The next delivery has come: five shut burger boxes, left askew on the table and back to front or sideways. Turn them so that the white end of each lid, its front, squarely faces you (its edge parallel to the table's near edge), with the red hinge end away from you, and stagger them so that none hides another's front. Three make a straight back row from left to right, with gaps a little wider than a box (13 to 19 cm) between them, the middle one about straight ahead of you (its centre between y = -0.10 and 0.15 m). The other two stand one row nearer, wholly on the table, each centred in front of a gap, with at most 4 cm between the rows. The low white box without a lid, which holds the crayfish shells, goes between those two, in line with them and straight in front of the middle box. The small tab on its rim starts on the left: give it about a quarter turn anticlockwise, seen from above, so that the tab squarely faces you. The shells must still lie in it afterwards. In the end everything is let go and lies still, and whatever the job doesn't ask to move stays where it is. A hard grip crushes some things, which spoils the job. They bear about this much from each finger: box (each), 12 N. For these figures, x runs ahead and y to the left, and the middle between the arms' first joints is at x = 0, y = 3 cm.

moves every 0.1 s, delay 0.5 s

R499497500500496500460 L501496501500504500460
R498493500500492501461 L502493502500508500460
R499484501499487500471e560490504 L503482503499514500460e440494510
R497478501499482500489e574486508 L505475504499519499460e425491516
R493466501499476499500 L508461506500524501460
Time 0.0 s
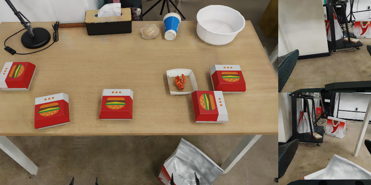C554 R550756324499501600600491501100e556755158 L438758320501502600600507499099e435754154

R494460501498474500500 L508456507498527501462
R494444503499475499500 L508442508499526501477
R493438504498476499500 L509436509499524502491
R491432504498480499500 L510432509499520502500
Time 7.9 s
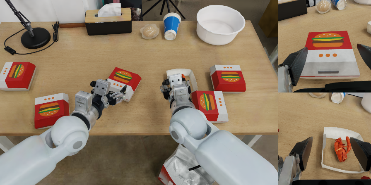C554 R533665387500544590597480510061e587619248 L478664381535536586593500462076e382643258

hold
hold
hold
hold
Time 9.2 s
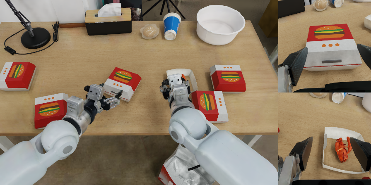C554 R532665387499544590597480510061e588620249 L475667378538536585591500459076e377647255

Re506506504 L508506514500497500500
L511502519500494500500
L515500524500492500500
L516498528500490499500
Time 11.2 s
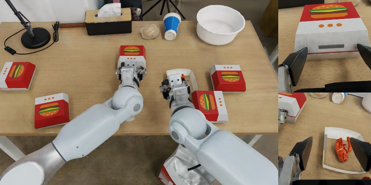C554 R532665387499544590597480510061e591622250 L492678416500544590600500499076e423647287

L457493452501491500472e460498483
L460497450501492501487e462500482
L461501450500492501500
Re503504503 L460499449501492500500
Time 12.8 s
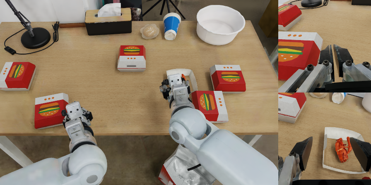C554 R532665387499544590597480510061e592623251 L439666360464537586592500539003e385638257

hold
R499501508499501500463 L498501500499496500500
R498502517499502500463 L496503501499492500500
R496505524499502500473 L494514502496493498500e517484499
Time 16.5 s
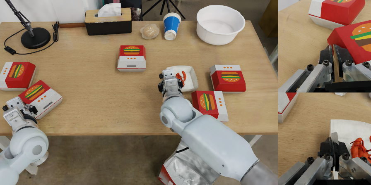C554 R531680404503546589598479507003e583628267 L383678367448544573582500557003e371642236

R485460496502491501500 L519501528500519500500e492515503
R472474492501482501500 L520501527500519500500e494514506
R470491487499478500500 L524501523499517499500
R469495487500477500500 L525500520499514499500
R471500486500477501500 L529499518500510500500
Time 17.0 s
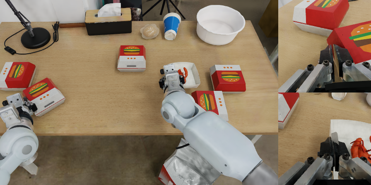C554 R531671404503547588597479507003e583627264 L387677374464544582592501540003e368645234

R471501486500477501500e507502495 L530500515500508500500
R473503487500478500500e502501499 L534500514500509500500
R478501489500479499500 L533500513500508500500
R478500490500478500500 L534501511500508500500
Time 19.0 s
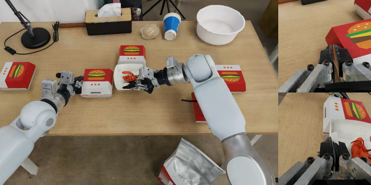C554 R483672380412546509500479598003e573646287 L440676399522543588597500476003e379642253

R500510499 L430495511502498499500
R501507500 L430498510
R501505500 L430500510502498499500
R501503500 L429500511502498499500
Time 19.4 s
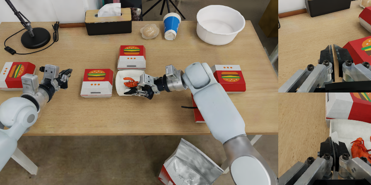C554 R484681380412546509500480598003e577649288 L428665400524538589596501474003e375644249

R501503500 L428501511502498499500
R501503501 L430499510502498499500
R501502501 L432500509
L439502509502497500500e503513518
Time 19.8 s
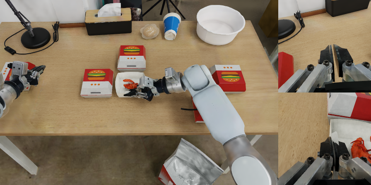C554 R483683380412546509499480598003e578650288 L401663403524536590597501474003e371649246

L445504508502497500500e503515519
L458505506
L465503505
L476501504502499500500
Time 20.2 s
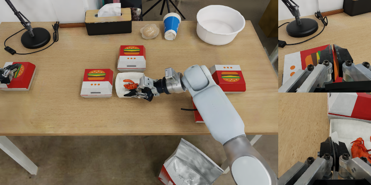C554 R483684380412546509499480598003e578650288 L374664406525534591596500474003e370652249

L481502502
L491501501
L497498501
L501498501
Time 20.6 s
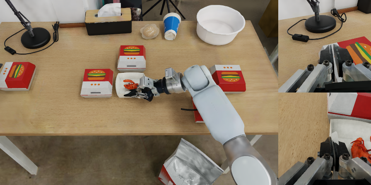C554 R483684380412546509500480598003e578650288 L356666408524532592597500475003e372657256

hold
hold
hold
hold
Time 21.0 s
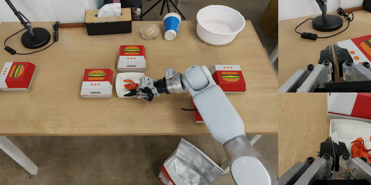C554 R484684380412546509500480598003e578650288 L350667408523531592597500476003e373659259

hold
R500500500500500500520 L499507502496500501500
R500499500500500500520 L498513503491500502500
R500491499500500501515 L498520502491499503500
R499482499500500502505 L495523500493498503500
R499465498501500503540 L502522498495499502500
R499452497501500504540 L510515499
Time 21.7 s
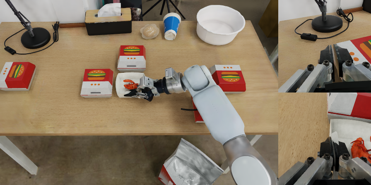C554 R484684380412546509500480598006e578650288 L350667408523532592597500475003e374659260

R520455493500503504540 L520507498499499500500
R542466491499506503524 L528503497499498500500
R559481490498508502512 L540499496500498499500
R561492488497509501500 L546500496500498499500
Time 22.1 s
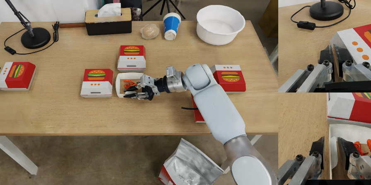C554 R484680380411545509500481598028e578649287 L350674409522542588597500476003e378659265

R563499488496509501500 L548502496499498499500
R563500487497509501500e540509468 L547502498499497500500
R562501487497509502500e538512468 L544502495499491500500
R560496487497509503500 L543503492499487500500
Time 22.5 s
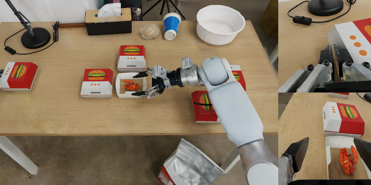C554 R495664377409540513506482598074e585646281 L356677409516544589598501481003e373656258

R561498487497509502500 L548502493499487500500e507486499
R563500488497509502500 L548502496500486500500e515483508
R564500488497510502500 L539502497499487501500
R563499489497510502500 L532504498499490501500
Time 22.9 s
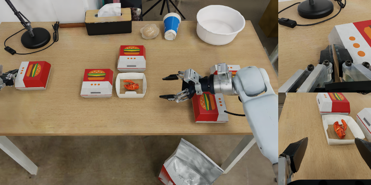C554 R523664374411540524520487597075e602647268 L370677409508543590600500491003e371654251

R561499489498509503500 L521502501500494501500
R560500490498509503500 L516503502499497500500
R553502491498508502500 L504495500500499500500
R545503493499507502500 L499488499502500501500
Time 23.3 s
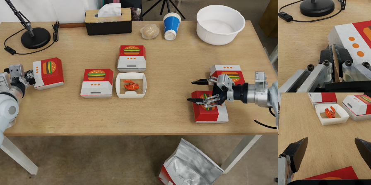C554 R549663370414538534533492594075e614651256 L386676408487544589599499515003e374649252

R535504494499506502500 L490476494504503501540
R530505495499505501500 L487468490505506501540
R520503496499503500500 L486476486504514500540
R514502498 L493490486502523500540
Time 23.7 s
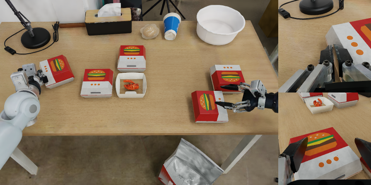C554 R574664366418537543545497589075e621655247 L393676408479544587597500524002e378646256

R507500499 L489500486501521500532
R503501500 L488500487501518499518
Re502504499 L491501490500515499506
L488502492501511500500
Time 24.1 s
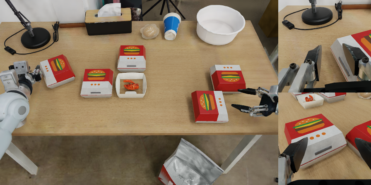C554 R588666364420536549552499586075e624658243 L391667406486538591599500515039e374647250

L492502495501507500500
L493503497500504500500e502493497
L497502499e504491498
L496499499
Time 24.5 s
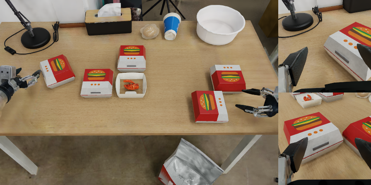C554 R590666364421536549553499585075e624659243 L390666400516537592599500483076e367653242

hold
hold
hold
hold
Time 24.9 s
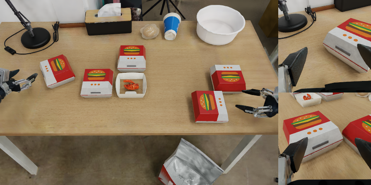C554 R590666364421536549553499585075e624659243 L388667398525536590596500473076e366653240

hold
R497509498499498499500 L503508501498500500500
R494518497498495498500 L507515502497500500500
R494524498497496496500 L507523503495500501500
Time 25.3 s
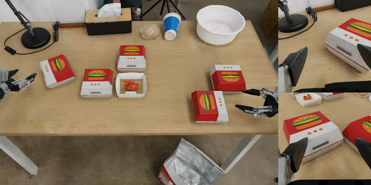C554 R590666364421536549553499585075e624659243 L387666398525536590596501473076e366652240

R497526501496499495500 L506528502493500502500
R493520501497500496500 L506523503495500502500
R489515501 L506515504e507491505
R483506492500502500500 L512509502e507490502
R479503485500504500500 L517505498
R469501482500504500500 L527501497499502500500
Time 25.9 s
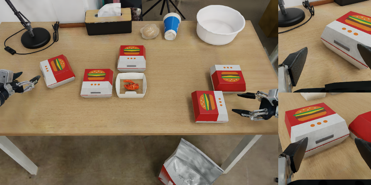C554 R588672363420540545549500587075e624660244 L390672399525541588596499473076e367652242

R463500483500504500500 L535502497
R465500498500493500500 L537500501
R470500514501484500500 L537501504500502501500
R478503527500483499500 L532501510500498501500
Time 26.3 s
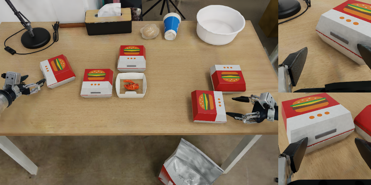C554 R584677362423543547552500586075e626661240 L393678400524543587596500474076e370649244

R481504528499482499500 L527502515500492500500
R480504519499498499500 L524502520500488500500
R481503510500514500500 L520503524500487500500e528486525
R476499495500518501500 L515504523500489501500
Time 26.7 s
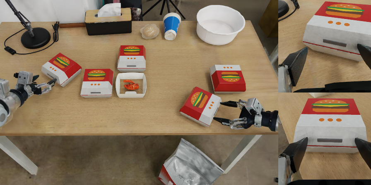C554 R570676358421542543548500588075e627663237 L405678400525544586596499472076e372647245

R468501493500519500500 L508503521500490501500
R466501493500519500500 L504503516499492500500
R466502494500519500500e507503476 L503501511499495500500
R466501497500518499500e501494485 L500491505502498500500
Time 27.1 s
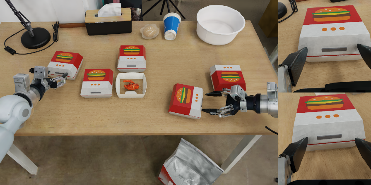C554 R561677367417543535539500592076e619656252 L415677408513544589599499486076e379643253

R469503500499519499500 L499483500504499500500
R472504504499520499500 L495471486504501500494
R470503505500519499500 L493463475504503500494
R472502508500520499500e476460516 L479468461503506500495
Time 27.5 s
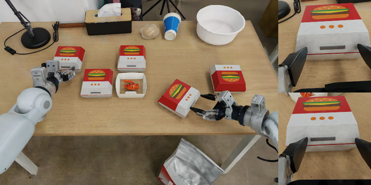C554 R552677368432543560567500575076e626660237 L419678415502544590600499499076e387639261

R474503510499520499500e468454522 L469482451501510500500e453519450
R479504512499519498500 L462492448501510499500e451530448
R481504515500519499500 L468494448502510499500
R485504513500516499500 L475498453501510500500
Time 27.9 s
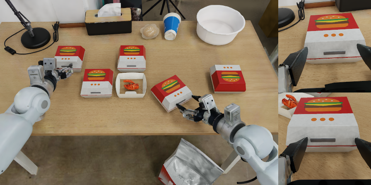C554 R542677371455543578587500550076e624654236 L417670413501540592600499499074e385639257

R489503511499512499500 L476501459501508500500
R494501511500510500500 L481503468501506500500
R495500511500509500500 L485503474501505499500
R497493503501506500500e494502512 L491503482500504499500e495508483
